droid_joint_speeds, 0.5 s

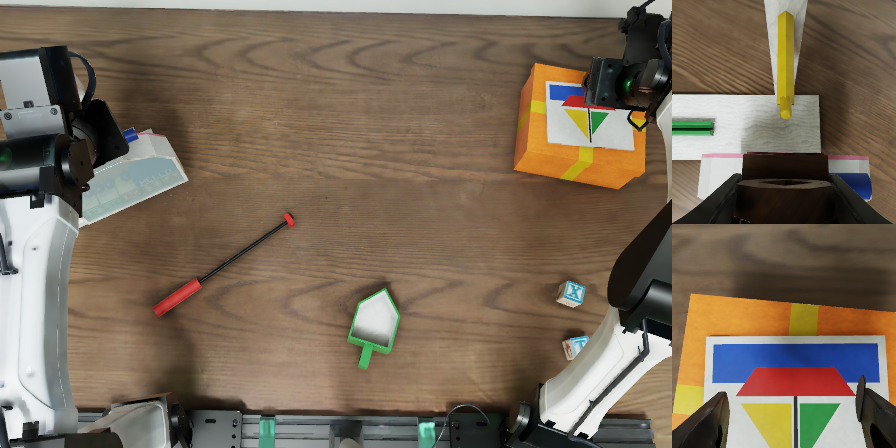R joints -19 119 102 -39 -9 -12, 518 -396 155, 56 -4 -83, -7 -100 0, 60. L joints 9 80 79 -53 -11 -15, 357 337 266, 55 28 -79, 46 -89 0, 40. Camera 27 30 892, 33 -1 -95, 1 -100 2

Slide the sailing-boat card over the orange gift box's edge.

[0.00, 0.00, 0.00, 0.01, 0.00, 0.00, 0.38, 0.00, 0.01, 0.01, 0.00, 0.00, 0.00, 1.00]
